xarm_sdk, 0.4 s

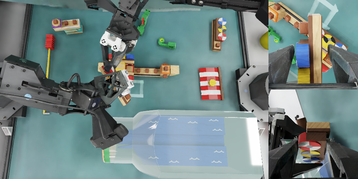R 43 64 188, -72 41 -57, 49 -28 -82, 37. L -18 45 158, 27 -42 -87, -35 80 -49, 45. Camera -126 4 667, 21 -1 -98, 1 -100 1
right.set_servo_cartesian([43.1, 63.5, 187.6, -124.6, 0.2, 60.2])
right.set_gripper_position(479)
left.set_servo_cartesian([-18.0, 44.8, 157.9, -150.5, 3.9, -154.0])
left.set_gripper_position(588)

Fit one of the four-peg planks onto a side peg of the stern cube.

right.set_servo_cartesian([43.1, 63.5, 187.6, -124.6, 0.1, 60.2])
right.set_gripper_position(0)
left.set_servo_cartesian([-18.0, 44.8, 157.9, -150.5, 3.8, -153.7])
left.set_gripper_position(0)
